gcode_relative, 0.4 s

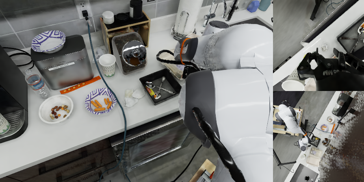R 361 -486 56, -2 -1 -100, 88 47 -2, 68. Camera 166 107 758, 42 -41 -81, -69 -72 0

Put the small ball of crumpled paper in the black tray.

G91 G1 X0.4 Y0.1 Z-13.2 A0.0 B0.0 C0.0 S68.1
